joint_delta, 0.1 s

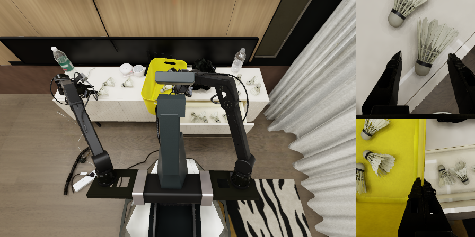R joints 57 113 -111 47 -49 49, 399 -43 184, 57 -3 -82, -14 -99 -6, 3. L joints 39 138 -130 41 -65 67, 492 536 65, 55 -53 -65, -69 -72 0, 54. Camera -198 -29 950, 48 1 -88, 2 -100 0

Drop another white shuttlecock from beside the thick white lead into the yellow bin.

R500500500500500500497 L501500500500499500501
